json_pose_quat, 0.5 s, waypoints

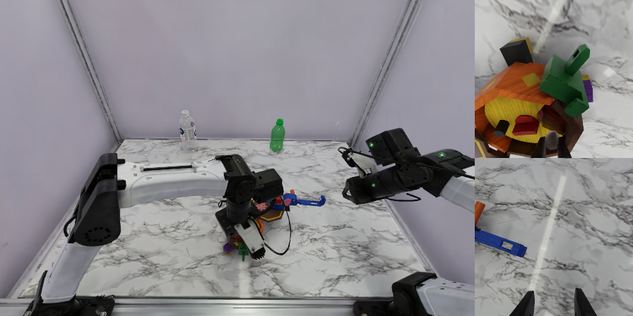R 247 -317 186, 51 14 -85, 27 -96 1, 29. L 190 -6 97, 18 1 -98, -50 86 -9, 12. Camera -174 1 659, 77 -1 -64, 0 -100 1
{"right": {"position": [0.247, -0.317, 0.186], "rotation": [0.034, -0.952, -0.133, -0.274], "gripper": 0.029}, "left": {"position": [0.190, -0.006, 0.097], "rotation": [0.086, -0.265, 0.960, -0.021], "gripper": 0.012}}

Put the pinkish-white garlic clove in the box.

{"right": {"position": [0.248, -0.318, 0.185], "rotation": [0.038, -0.952, -0.137, -0.271], "gripper": 0.030}, "left": {"position": [0.194, -0.006, 0.091], "rotation": [0.087, -0.265, 0.960, -0.024], "gripper": 0.008}}
